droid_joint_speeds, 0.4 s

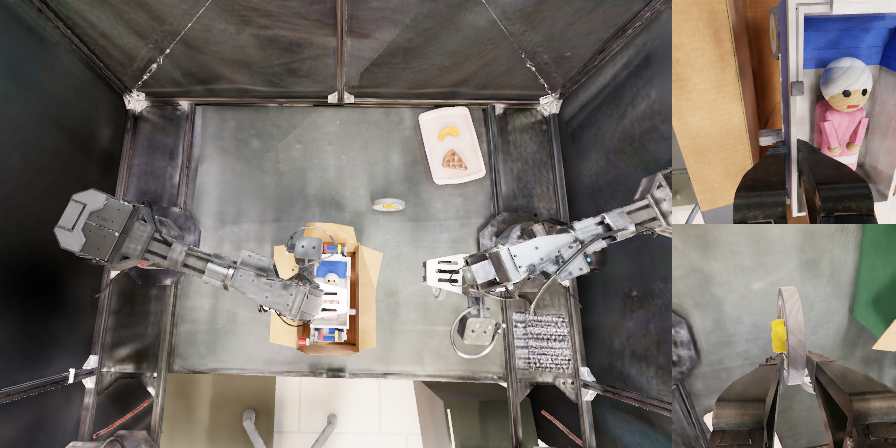R joints 21 -22 17 -2 88 -67, -85 -210 249, 0 10 -100, 4 99 10, 12. L joints -19 14 -13 3 85 -110, -141 53 197, 2 -7 -100, -2 -100 7, 3. Camera -144 -1 987, 21 1 -98, 2 -100 -1

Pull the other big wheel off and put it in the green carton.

[0.00, 0.00, 0.01, 0.00, -0.01, 0.00, 1.00, 0.01, 0.03, -0.05, 0.00, 0.03, 0.01, 1.00]
